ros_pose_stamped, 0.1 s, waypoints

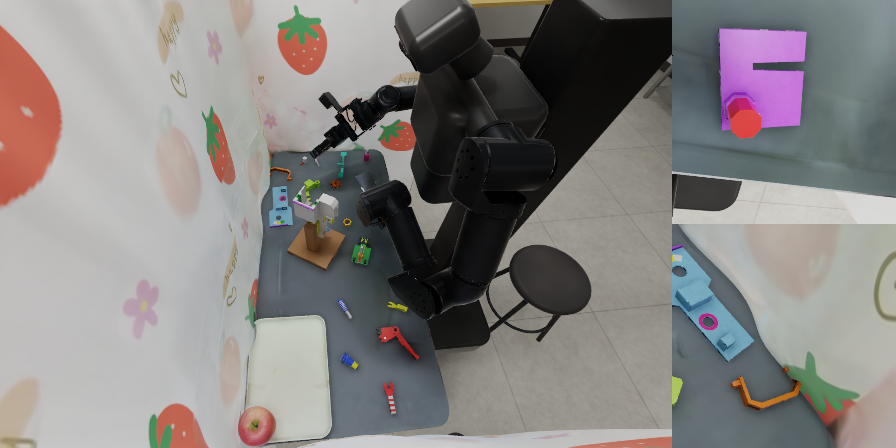R 307 -253 185, 71 0 -71, -46 -77 -45, 38. L 105 -30 78, -23 -43 -87, -93 -18 33, 51. Camera 323 575 956, -5 -56 -83, -100 10 0
right_pose: {position: {x: 0.3069, y: -0.2532, z: 0.1854}, orientation: {x: -0.868, y: 0.316, z: -0.359, w: 0.130}}
right_gripper: {position: 0.0377}
left_pose: {position: {x: 0.1053, y: -0.0296, z: 0.0779}, orientation: {x: 0.768, y: -0.588, z: 0.044, w: 0.248}}
left_gripper: {position: 0.0513}

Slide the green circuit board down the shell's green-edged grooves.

right_pose: {position: {x: 0.3075, y: -0.2525, z: 0.1858}, orientation: {x: -0.869, y: 0.315, z: -0.358, w: 0.130}}
right_gripper: {position: 0.0381}
left_pose: {position: {x: 0.1432, y: -0.0534, z: 0.0779}, orientation: {x: 0.695, y: -0.699, z: 0.035, w: 0.168}}
left_gripper: {position: 0.0500}
